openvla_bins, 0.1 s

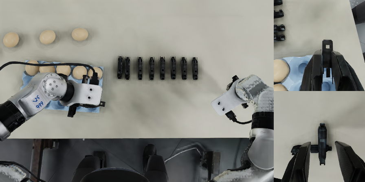R 298 8 855, 8 8 99, -57 -81 11, 33. L -110 33 774, 58 25 77, -16 97 -19, 13. Camera 864, 6 -17 -98

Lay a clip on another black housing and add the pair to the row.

129 128 128 128 128 127 104 128 128 128 128 128 128 0
